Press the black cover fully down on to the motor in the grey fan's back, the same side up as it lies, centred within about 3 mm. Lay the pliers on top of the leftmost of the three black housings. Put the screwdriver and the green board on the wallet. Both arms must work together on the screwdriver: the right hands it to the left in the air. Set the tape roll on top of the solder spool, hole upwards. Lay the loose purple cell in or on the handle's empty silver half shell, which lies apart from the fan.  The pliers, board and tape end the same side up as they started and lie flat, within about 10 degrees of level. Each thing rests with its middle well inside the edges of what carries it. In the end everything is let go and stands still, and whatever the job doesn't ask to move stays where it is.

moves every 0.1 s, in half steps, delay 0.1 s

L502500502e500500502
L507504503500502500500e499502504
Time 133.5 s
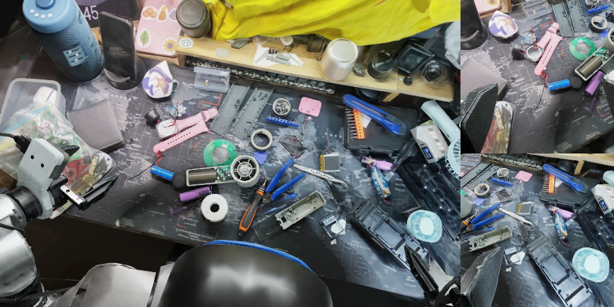C574 R577633251483557580598506517082e562626185 L445637282551559562580493441082e429632221

L513506505498506498500e500502508
L521510510498510498500e499504515
L529514512496514501500e498504521
L534518515494516501500e500506527
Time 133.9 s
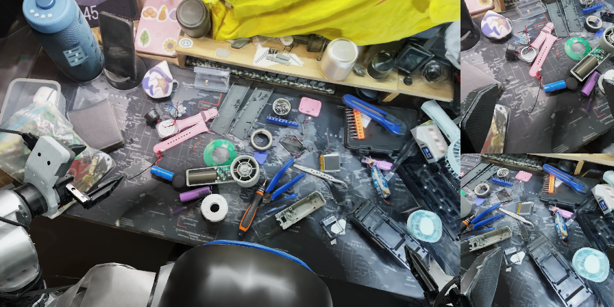C574 R577633251483557580598506517082e562626185 L448638283554559559578491438082e429633223

L540522516495520503500e498506531
L547524517493522504500e499506533
L550528516493524504500e500506537
L554528513493528506500e501504541
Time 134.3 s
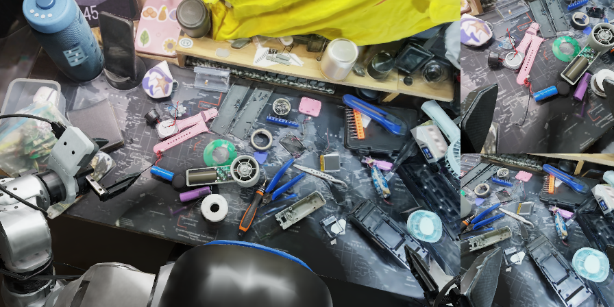C574 R577633251483557580598506517082e562626185 L456641285561561550570488429082e429634228

L557532510491530508500e503504542
L561532509492532512500e502500547
L562534505493532514500e502500549
L562536501493534516500e504498546
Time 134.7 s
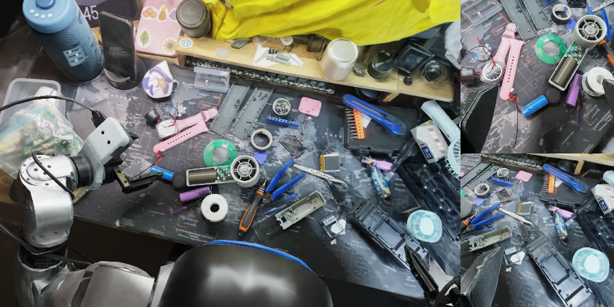C574 R577633251483557580598506517082e562626185 L466646287567566535556487418082e430635236

L559536498494534518500e506496548
L554538495494536522500e507494550
L549538490497536525500e508492547
L543540489498534527500e508490545
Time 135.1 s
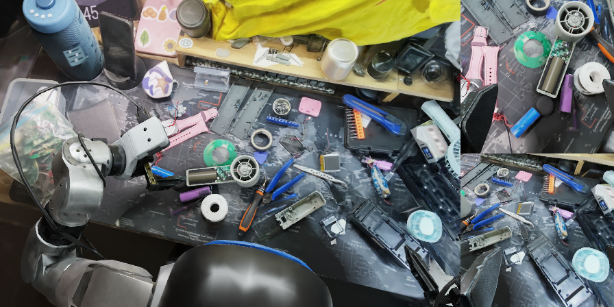C574 R577633251483557580598506517082e562626185 L476652287566573519539488409082e431634244

L536540486500534529500e508486545
L528542486500534531500e507484543
L519542486503532532500e509482541
L514540487503532532500e508482539
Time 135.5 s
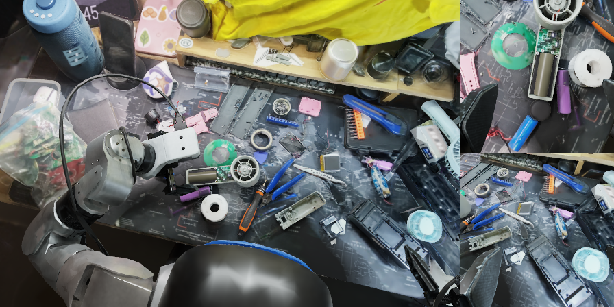C574 R577633251483557580598506517082e562626185 L482659284555583505521492402082e432632252

L504538489505530534500e508480537
L496538491505528534500e508480535
L488536492507526533500e507480531
L483532496507524533500e506480527
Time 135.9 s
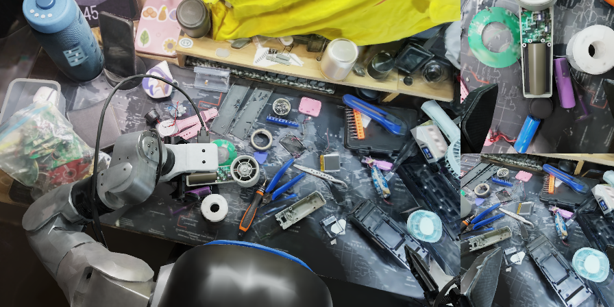C574 R577633251483557580598506517082e562626185 L483666281538592497504495400082e433629259

L479528498509524531500e505478525
L476526501509522531500e505478523
L472522504510520528500e504480520
L473518506509518525500e504480518
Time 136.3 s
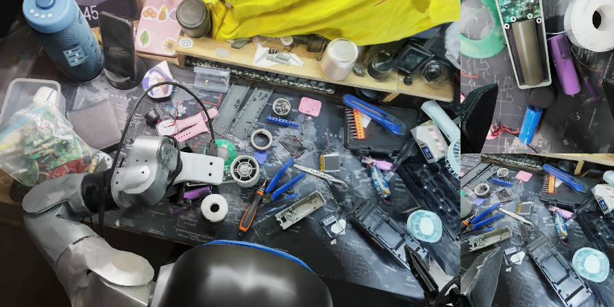C574 R577633251483557580598506517082e562626185 L479672280520598495490497401082e434625263

L473514508509514523500e503482514
L475510509509514521500e503484514
L480506510510512516500e503486512
L480504512509508514500e502486510
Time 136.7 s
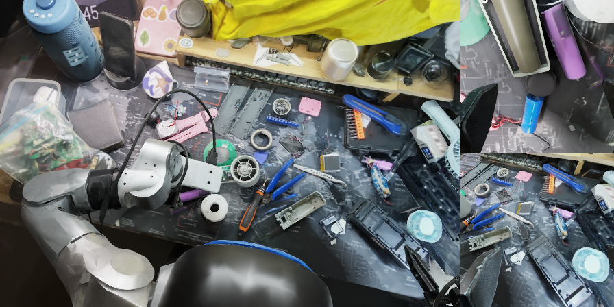C574 R577633251483557580598506517082e562626185 L474675279506600497481498402082e435623265

L488500511508506509500e502490508
L494496511507504505500e501494506
L497494513507502503500e501494504
L501492514506502501500
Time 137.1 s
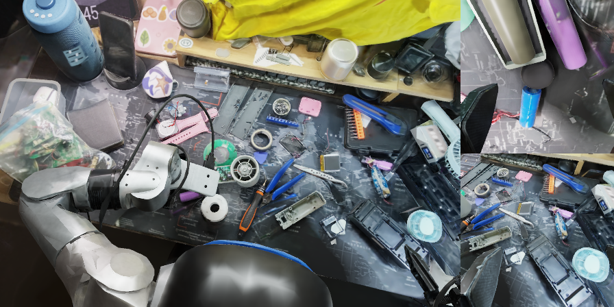C574 R577633251483557580598506517082e562626185 L472676279500600498478498402082e435622266

L503492514506502499500
L503492514
L503492512
L504492511
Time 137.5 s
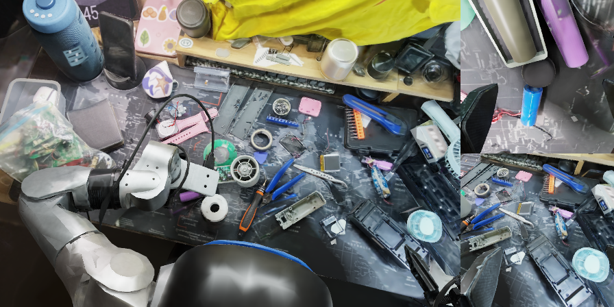C574 R577633251483557580598506517082e562626185 L472676280500600498478498403082e435621266

L504494507
L503496505
hold
hold
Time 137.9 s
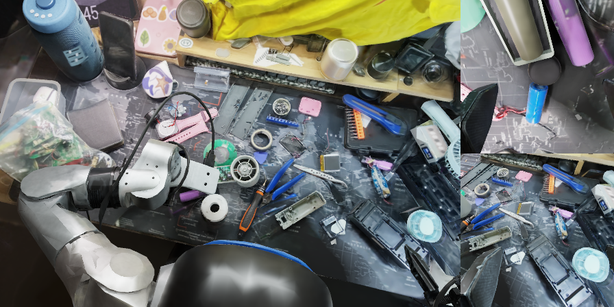C574 R577633251483557580598506517082e562626185 L472675281500600500478500403082e435621266

hold
hold
L500506502500500500460
L499510504500498500460
L499514504500498502474
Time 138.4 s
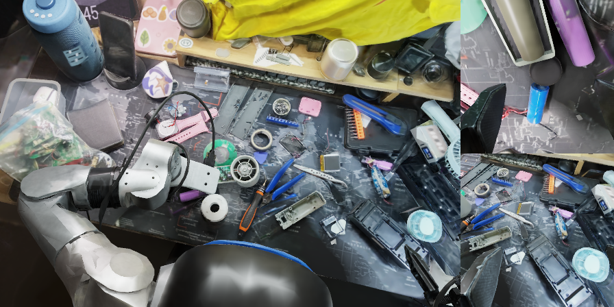C574 R577633251483557580598506517082e562626185 L472675281501600501477501403059e435621266

L498514502500498502493
L498514500
L498514498
L498514498
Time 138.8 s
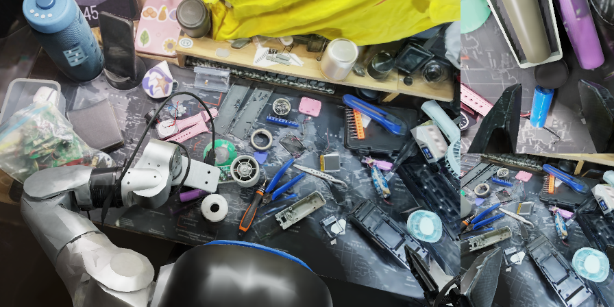C574 R577633251483557580598506517082e562626185 L472677282500600502478502402043e435622266

L497514497
L497514497
L499514496
L499514496
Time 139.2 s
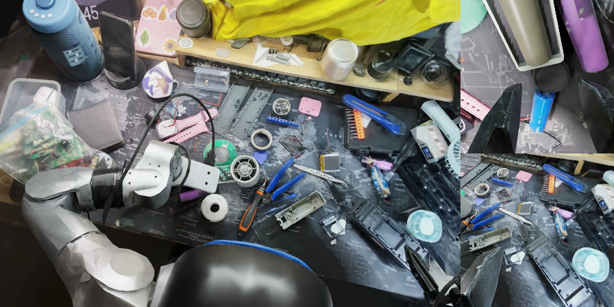C574 R577633251483557580598506517082e562626185 L472679282500600502478502402043e436623266

L499514496
L499512496
L497512497
L497514497
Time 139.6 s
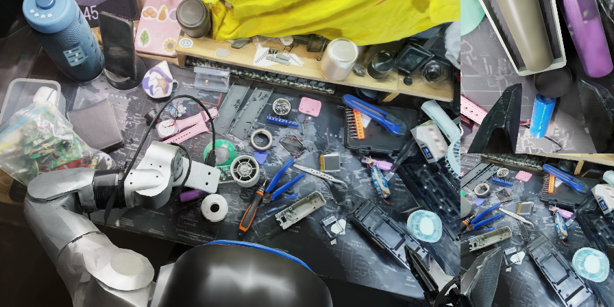C574 R577633251483557580598506517082e562626185 L472680282500600502478502402043e436624266

L499514496
L499512496
L499508496
L499506494
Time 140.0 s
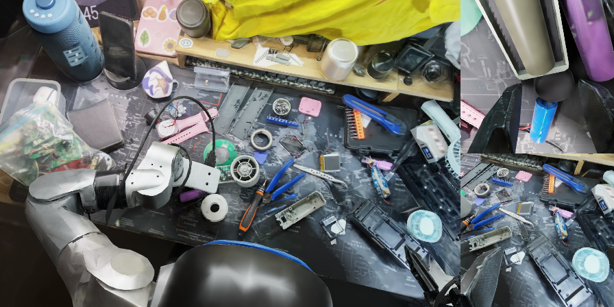C574 R577633251483557580598506517082e562626185 L472681282500600502478502402043e436624265

L499504496
L499504496
L499504496
L497504497
L497502497
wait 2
L500502498500500500460
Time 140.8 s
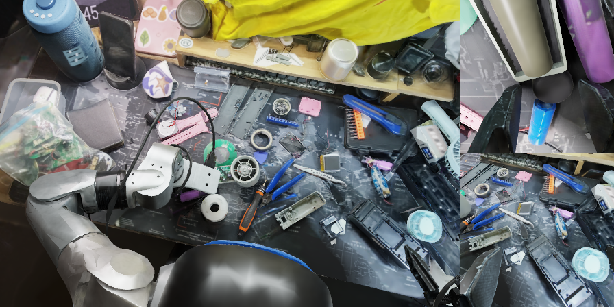C574 R577633251483557580598506517082e562626185 L472682282500600501478501402043e436625265

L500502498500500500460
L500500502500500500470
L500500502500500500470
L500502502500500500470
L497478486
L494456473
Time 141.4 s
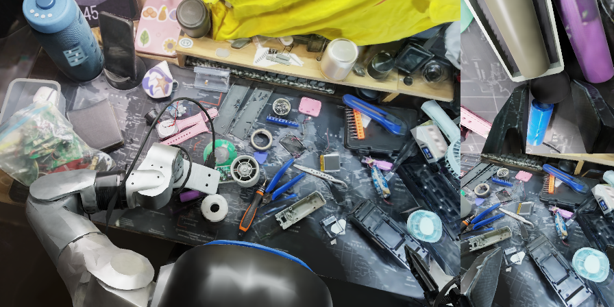C574 R577633251483557580598506517082e562626185 L472682282500600501478501402031e436624265

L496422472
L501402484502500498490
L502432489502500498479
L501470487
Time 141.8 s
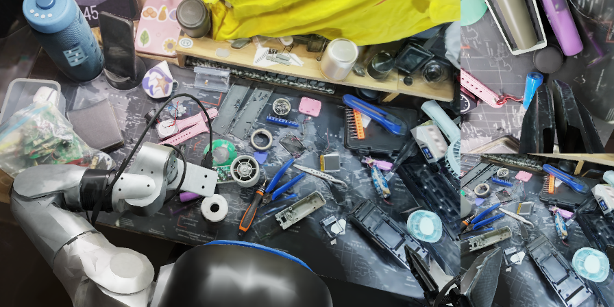C574 R577633251483557580598506517082e562626185 L471669279500600504478504402001e434618267

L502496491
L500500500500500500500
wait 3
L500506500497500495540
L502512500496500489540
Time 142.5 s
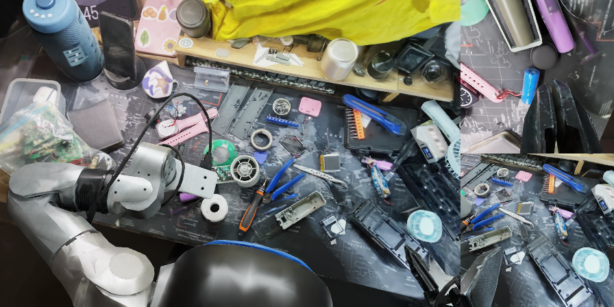C574 R577633251483557580598506517082e562626185 L471668278501600503478503402005e433617266

L503512503497500486531
L506508509499502486510
L504506511499502486500
L504508509497502488500
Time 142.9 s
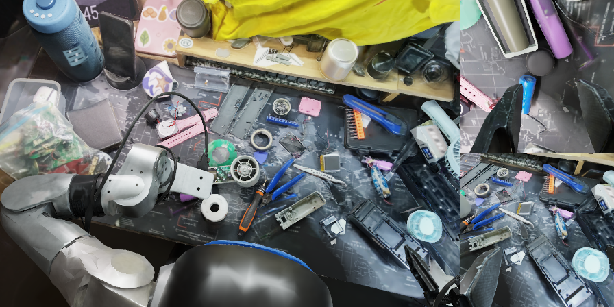C574 R577633251483557580598506517082e562626185 L471671278508600499478501402041e431619262

L504504507500500490500
L506504507500500492500
L503504503498500492500
L503504505498500492500
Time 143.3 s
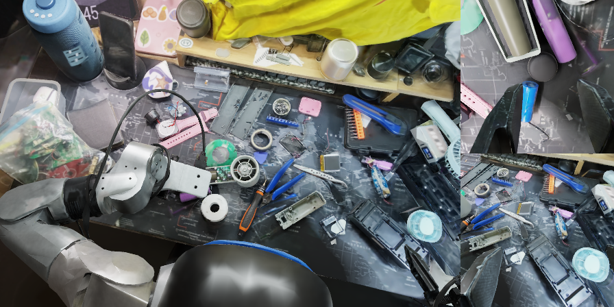C574 R577633251483557580598506517082e562626185 L471672278513599498478501402041e429619259

L503506503498502490500
L501506504498502490500
L501504504498500492500
L503504505498500492500
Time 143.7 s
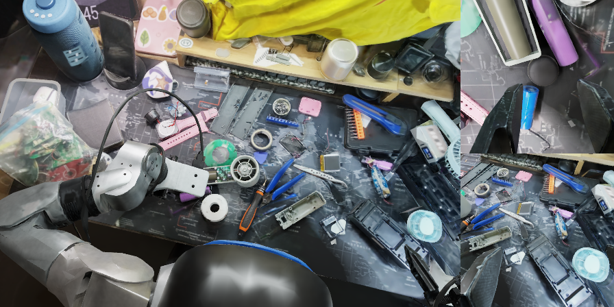C574 R577633251483557580598506517082e562626185 L471674278517598497477501403041e428620257

L503504503498500492500
L502506502496500491500
L503504503498500490500
L503504503498500492500
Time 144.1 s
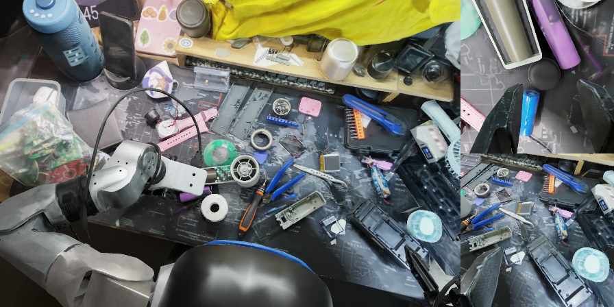C574 R577633251483557580598506517082e562626185 L472675279522598495477500403041e427620256

L501502504
hold
hold
hold
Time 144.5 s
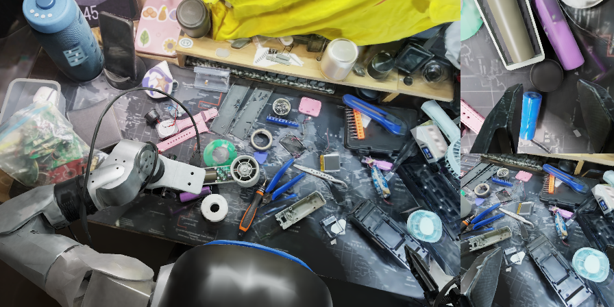C574 R577633251483557580598506517082e562626185 L472676279524597495477500403041e427620255

hold
hold
hold
hold
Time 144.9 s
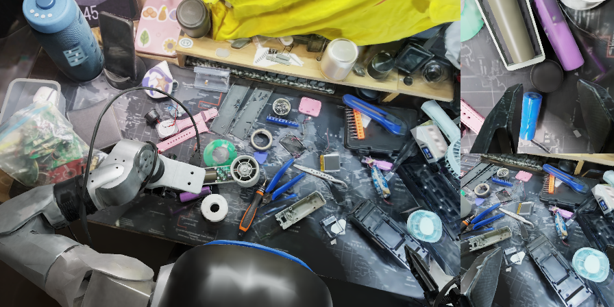C574 R577633251483557580598506517082e562626185 L472676279524597494477500403041e427620255

hold
L502504500
L502508500500502498500
L503512497
L505514495
L503512497
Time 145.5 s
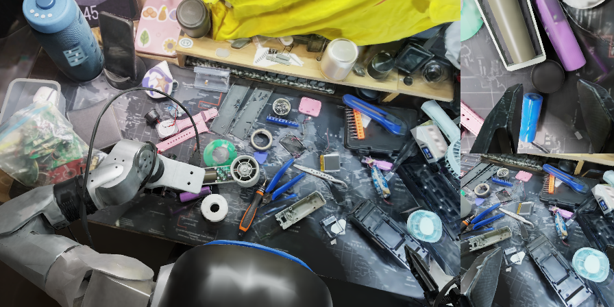C574 R577633251483557580598506517082e562626185 L472677279525597494477500403041e427620255

L502512498
L500512500
L502512500
L502512500
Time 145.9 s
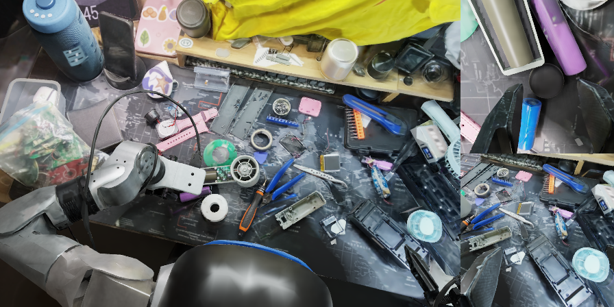C574 R577633251483557580598506517082e562626185 L472678279525596494477500403041e427621255

L502512500
L502510500
L502510498
L502512498
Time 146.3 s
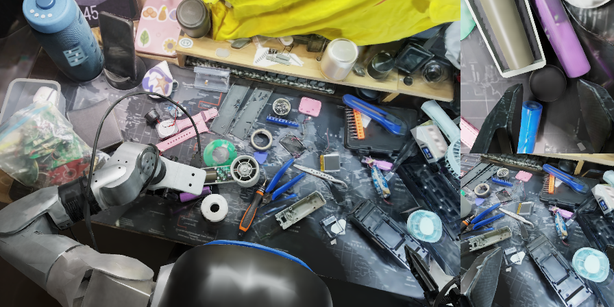C574 R577633251483557580598506517082e562626185 L472680279525597494477500403041e428622255

L502512498
L502512500
L502508500
L502506500
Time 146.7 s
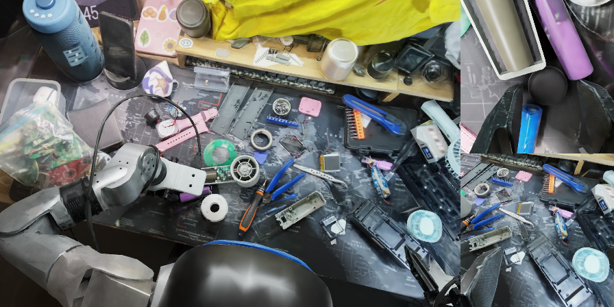C574 R577633251483557580598506517082e562626185 L472681279525597494477500403041e428623255

hold
hold
hold
hold
L502502500
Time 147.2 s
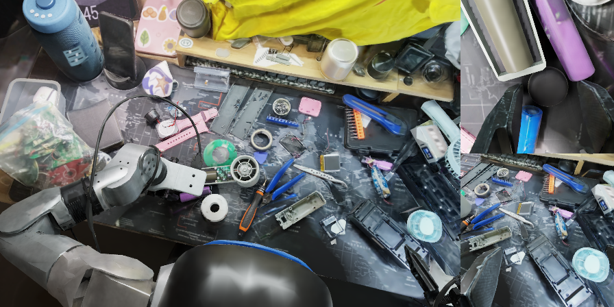C574 R577633251483557580598506517082e562626185 L472682279525597494477500403041e428623255

L500504500
hold
hold
hold
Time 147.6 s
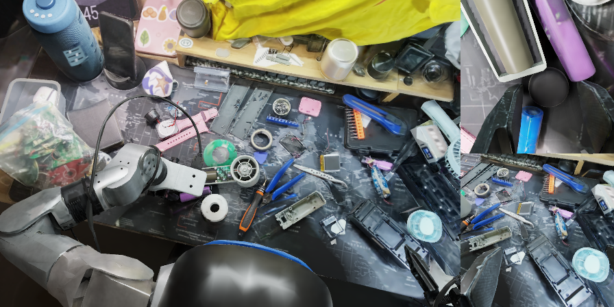C574 R577633251483557580598506517082e562626185 L472682279525597494476500403041e428623255

hold
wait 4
L500502498500500500460
L500502498500500500460
L500502498500498500470
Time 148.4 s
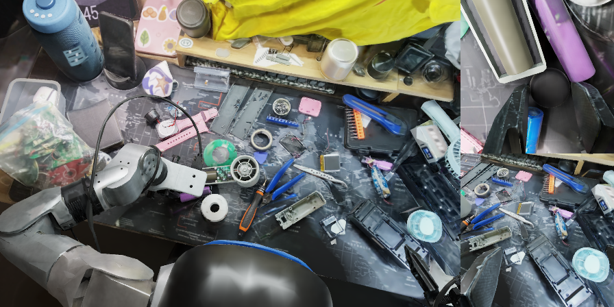C574 R577633251483557580598506517082e562626185 L472682279525596494476500403031e428623255

L500502498500498500470
L500502498500498500470
L500502498
L500502498
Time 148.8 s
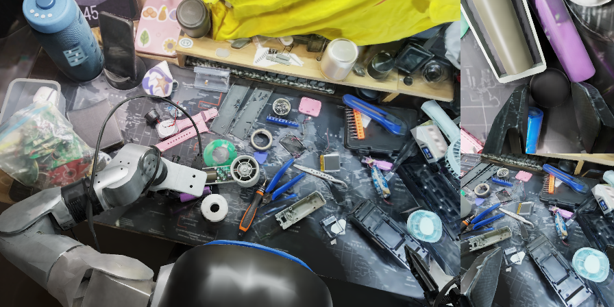C574 R577633251483557580598506517082e562626185 L472682279525597494476500403031e428623255

L500502498
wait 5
L500472498
L500440498
L502414498
L505408497498502498490
L505440495
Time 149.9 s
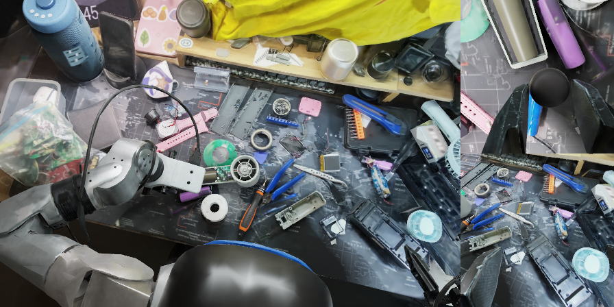C574 R577633251483557580598506517082e562626185 L472672280525597496476502403031e427619255

L503472495
L501492496
L500496498
L500496498
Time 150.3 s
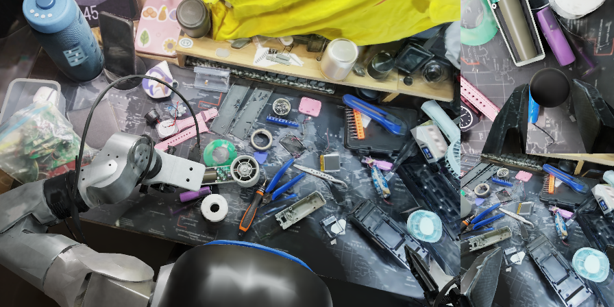C574 R577633251483557580598506517082e562626185 L473667279525597495475501403031e426616256

hold
hold
hold
hold
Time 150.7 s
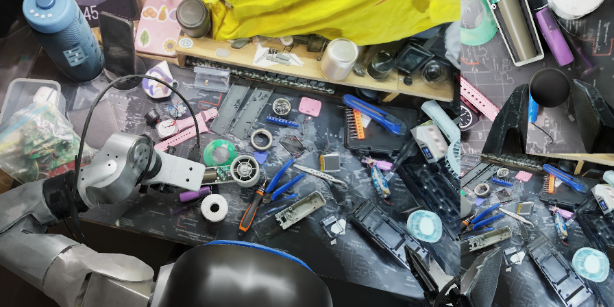C574 R577633251483557580598506517082e562626185 L473667279525597494476501403031e426616256

hold
L507500503500502498490e502502502
L522500508498506492490e509508512
L546502513497512486490e518516525
L566502512494520483490e531520538
